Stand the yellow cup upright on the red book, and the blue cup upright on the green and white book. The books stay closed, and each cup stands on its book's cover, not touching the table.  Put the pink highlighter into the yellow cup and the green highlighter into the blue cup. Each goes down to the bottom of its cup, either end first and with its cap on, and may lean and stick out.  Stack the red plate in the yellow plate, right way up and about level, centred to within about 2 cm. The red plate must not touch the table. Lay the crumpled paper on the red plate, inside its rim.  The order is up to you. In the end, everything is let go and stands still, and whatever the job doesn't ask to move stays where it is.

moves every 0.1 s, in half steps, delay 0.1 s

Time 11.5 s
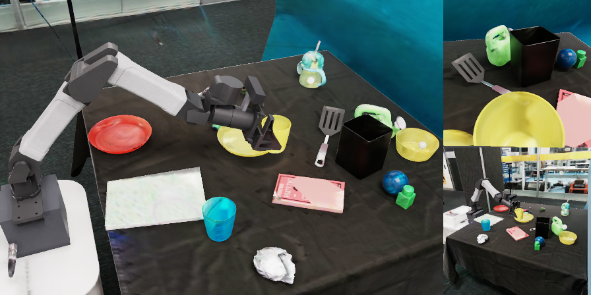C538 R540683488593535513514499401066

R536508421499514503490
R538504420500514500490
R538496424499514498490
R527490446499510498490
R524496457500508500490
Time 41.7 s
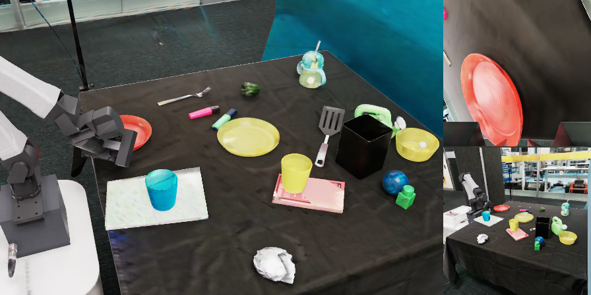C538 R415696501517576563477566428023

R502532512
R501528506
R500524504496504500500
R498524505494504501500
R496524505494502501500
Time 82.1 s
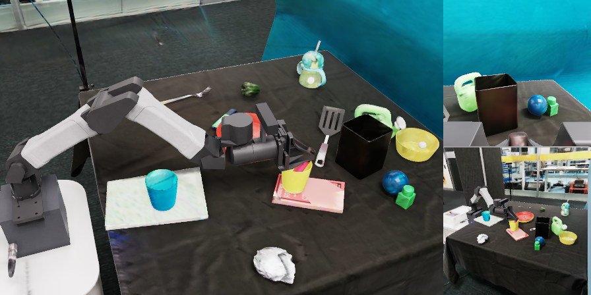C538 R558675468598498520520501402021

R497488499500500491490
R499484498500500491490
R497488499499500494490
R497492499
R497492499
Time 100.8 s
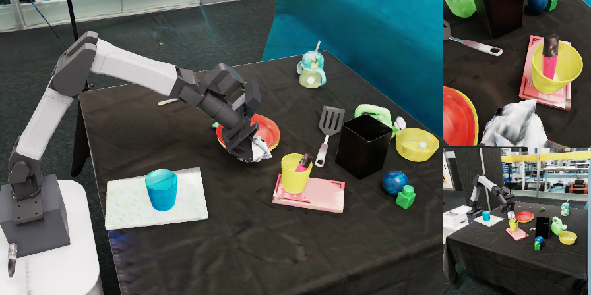C538 R519686481573568498500497400060

R501508598501470502490
R504508598501472502490
R503516597500472504490
R498536595499472507490
R490554594498470513490
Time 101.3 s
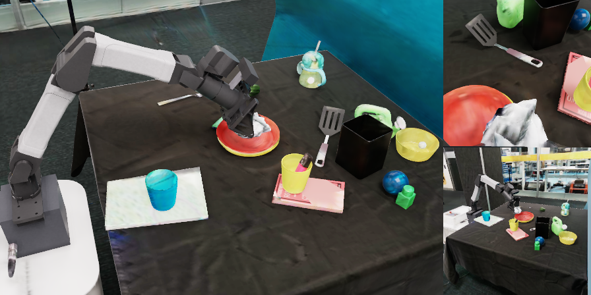C538 R520679500576564511517497401060

R489568588495472516490
R493568579497474515490
R494564560496480514490
R496568543496486514490
R500570530495490512490
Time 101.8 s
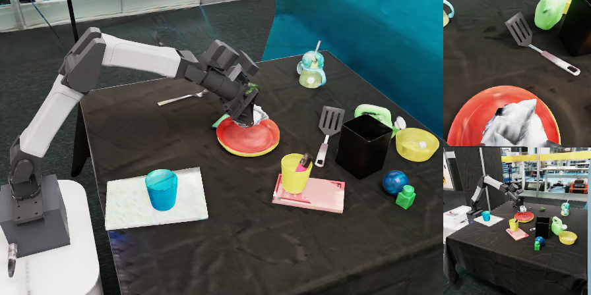C538 R520682515573565522531497405060

R505572525497492511490
R502566520497492511490
R503560519499494510490
R506554519499494507490
R508554518499494507490
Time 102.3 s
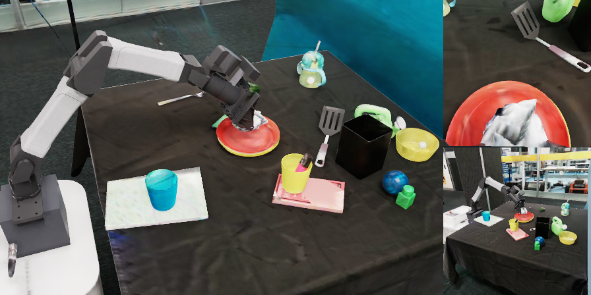C538 R520688517571567523533497406060

R509556520499494507490
R509560520499494507490
R508556518501496506490
R505550518500496504490
R504544516500496504490
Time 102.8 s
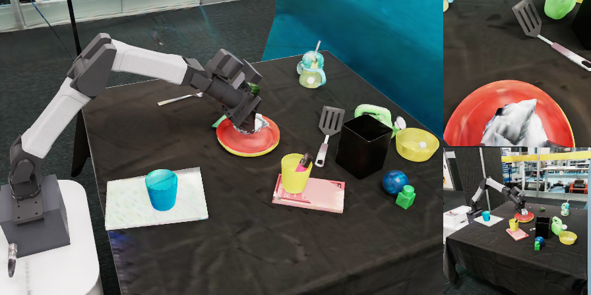C538 R521690518570567523534497406060

R502542515500496504490
R501544513499496507490
R499546514499496507490
R497544511499496507490
R498530508498498505490
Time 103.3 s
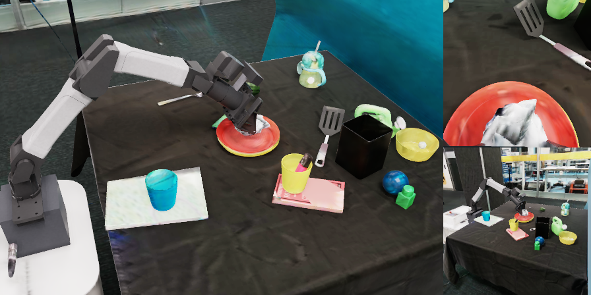C538 R521693519570568524535497406060

R500508504
R503492501
R504488500
R502492499
R499494498
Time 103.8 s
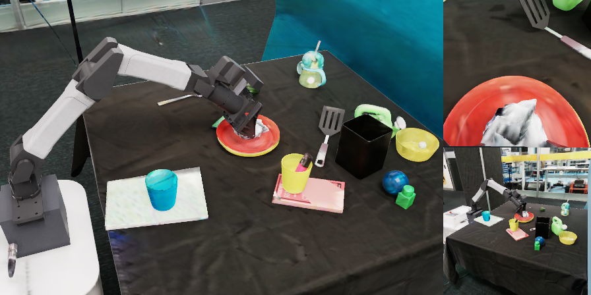C538 R521696520569569524536497407060

R498498496
R498498496
R498498496
R498498496
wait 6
R499498498501500502515
R499498498500500500515
R500496500500500500514
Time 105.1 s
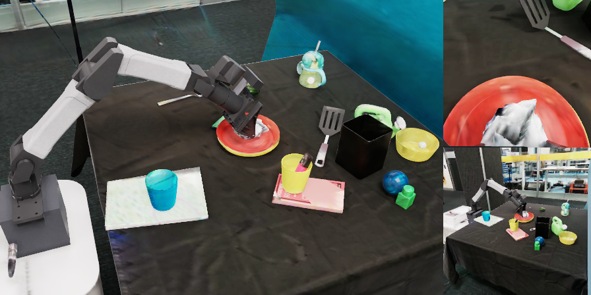C538 R521697520568569524536497407075

R500496500
R502496499
R502496499
R500496500
R501496502
R500496500
R500496500
R500496500
R500496500
R500496500
R500496500
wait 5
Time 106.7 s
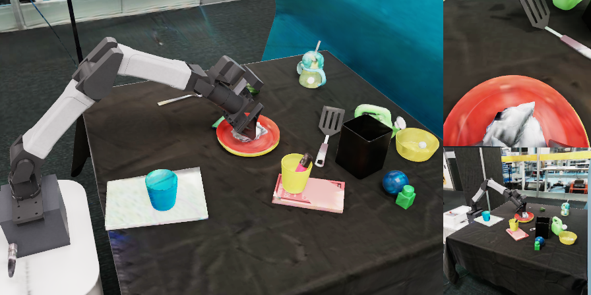C538 R521696520568569524536497407074

hold
hold
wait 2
R485490494
R471476489
R456462486
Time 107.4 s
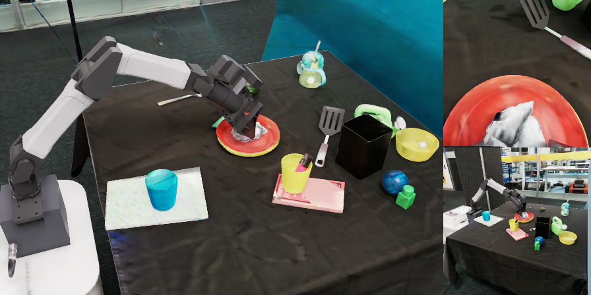C538 R519696519568569524536497407074

R452450488501498497500
R444458501499494498500
R436474517495490498500
R431496536491484500500
R428512547489482501500
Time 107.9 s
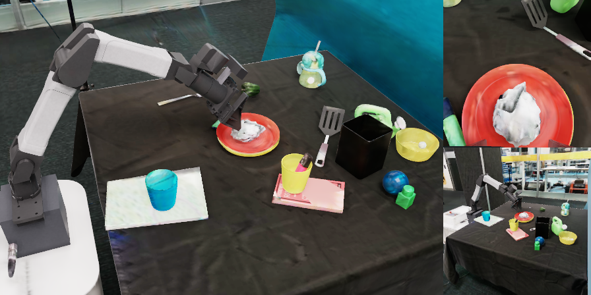C538 R508686517567569525538497408074

R440516556489480501475
R452514558487482501475
R473508567487482498487
R483508569486484499508
R496506550488488500500
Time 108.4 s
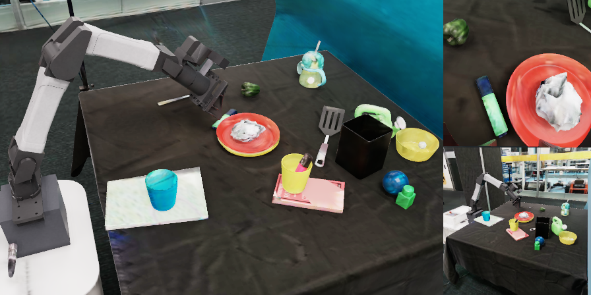C538 R495686531563572531552491415051

R507514546489490501500
R508536535487494505500
R505552534484494509500
R502556529483494511500
R498552529485494510500
